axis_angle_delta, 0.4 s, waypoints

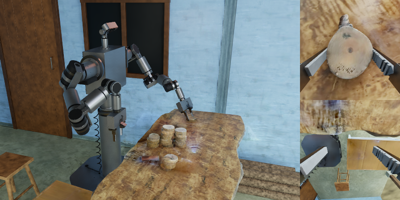R 303 -449 159, 0 -1 -100, -2 -100 1, 78. L 581 257 22, 48 -15 -86, -32 -95 -1, 66. Camera 946 -1678 880, -32 88 -34, 94 34 0

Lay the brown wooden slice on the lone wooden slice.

right position: 0.0 0.0 0.0
left position: -1.3 -4.1 3.5; rotation: 0.35 0.38 0.86 0.2; gripper: 5.0
